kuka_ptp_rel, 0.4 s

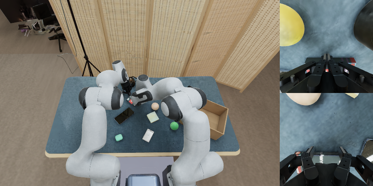R joints 16 36 10 -112 -9 150 114, 557 28 26, 2 4 -100, -79 62 1, 60. L joints -4 46 -2 -90 -18 124 -91, 634 123 27, -22 -26 -94, 78 -63 -1, 1. Camera -136 39 1189, 56 -1 -83, 1 -100 2

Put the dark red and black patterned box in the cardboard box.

R: PTP_REL {A1 0.32, A2 0.52, A3 -0.08, A4 0.97, A5 0.04, A6 -0.46, A7 0.13}
R: GRIP(60.0)
L: PTP_REL {A1 -0.64, A2 -0.92, A3 -0.27, A4 -1.74, A5 -0.26, A6 1.05, A7 -0.47}
L: GRIP(0.2)
